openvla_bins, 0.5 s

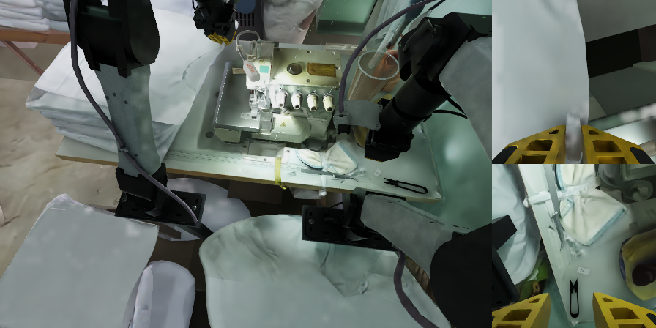R 263 -39 478, 4 39 92, 31 -88 36, 28. L -58 -339 625, 22 27 94, 92 26 -29, 8. Camera 581, -4 -41 -91

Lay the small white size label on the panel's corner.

164 139 156 129 146 162 90 162 117 138 128 115 103 0
